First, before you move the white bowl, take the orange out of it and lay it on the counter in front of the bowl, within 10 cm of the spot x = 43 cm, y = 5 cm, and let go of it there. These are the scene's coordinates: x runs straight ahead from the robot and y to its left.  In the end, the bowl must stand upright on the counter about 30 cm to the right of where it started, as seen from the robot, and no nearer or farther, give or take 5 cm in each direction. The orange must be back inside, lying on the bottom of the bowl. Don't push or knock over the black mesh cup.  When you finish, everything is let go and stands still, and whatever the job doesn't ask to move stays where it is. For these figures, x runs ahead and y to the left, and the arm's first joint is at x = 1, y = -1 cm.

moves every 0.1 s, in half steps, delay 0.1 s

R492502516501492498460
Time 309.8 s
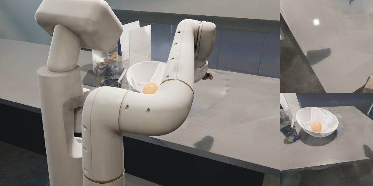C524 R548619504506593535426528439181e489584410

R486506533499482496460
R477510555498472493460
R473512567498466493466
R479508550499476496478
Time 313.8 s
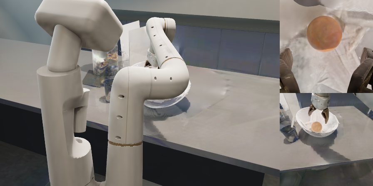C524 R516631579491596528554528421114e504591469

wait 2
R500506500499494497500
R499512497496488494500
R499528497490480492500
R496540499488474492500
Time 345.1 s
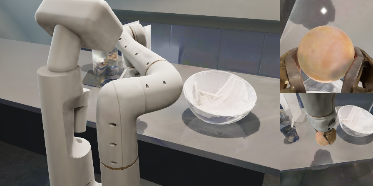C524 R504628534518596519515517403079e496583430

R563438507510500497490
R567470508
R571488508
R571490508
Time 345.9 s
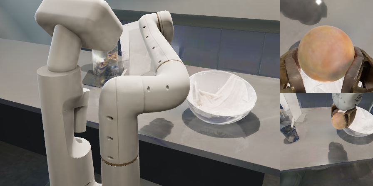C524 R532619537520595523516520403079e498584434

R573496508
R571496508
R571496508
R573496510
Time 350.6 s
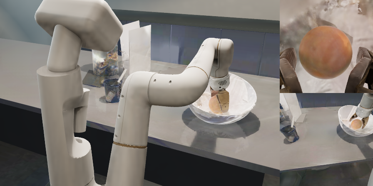C524 R587644542515598515514512402102e509593465

R489396482504500499500
R495390477515498499500
R502394471522498499500
R507410462521498501500e492490468
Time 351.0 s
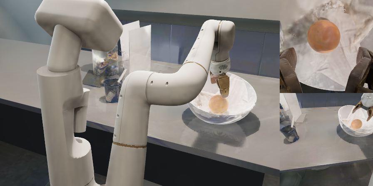C524 R584624539514596523516521404102e508592463

R508426465519498500500
R507462479511500499500
R506486489
R506498494
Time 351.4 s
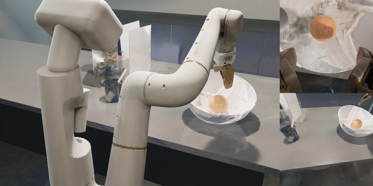C524 R584614535513594532517529406102e508591459

R506500496
R506500496
R504500495
R503500497
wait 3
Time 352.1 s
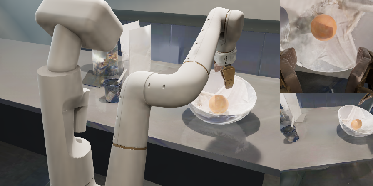C524 R585614534514594532517529406102e508591459

hold
hold
hold
hold
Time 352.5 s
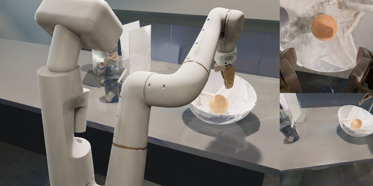C524 R585614534514594532517529406102e508591459

hold
hold
hold
hold
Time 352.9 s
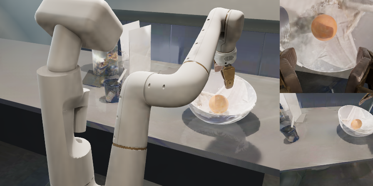C524 R585614534514594532517529406102e508591459

hold
hold
hold
hold
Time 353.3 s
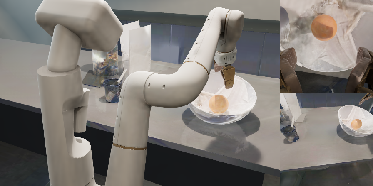C524 R585614534514594532517529406102e508591459

done
